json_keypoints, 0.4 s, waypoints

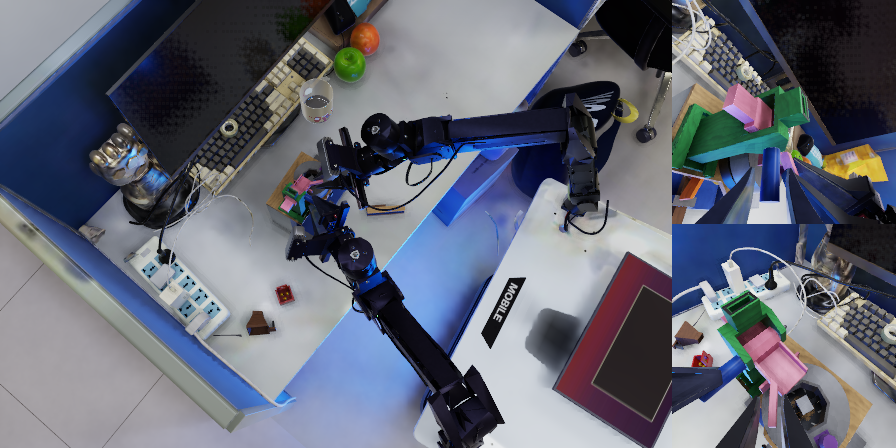R 497 5 217, 62 59 -51, 68 -73 -1, 14. L 482 56 221, 86 -45 -24, -2 -50 87, 21. Camera 269 337 1332, 14 -23 -96, -86 -50 0
{"right": {"points": [422.0, -65.7, 278.2, 484.8, 17.8, 216.8, 508.3, -7.1, 216.5]}, "left": {"points": [379.1, 109.7, 250.1, 481.8, 45.3, 239.1, 482.6, 65.7, 203.4]}}

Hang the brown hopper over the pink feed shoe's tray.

{"right": {"points": [390.4, -100.6, 301.3, 453.9, -17.9, 239.4, 477.0, -42.8, 239.1]}, "left": {"points": [344.6, 134.8, 255.5, 447.2, 68.0, 249.1, 448.5, 93.0, 205.7]}}
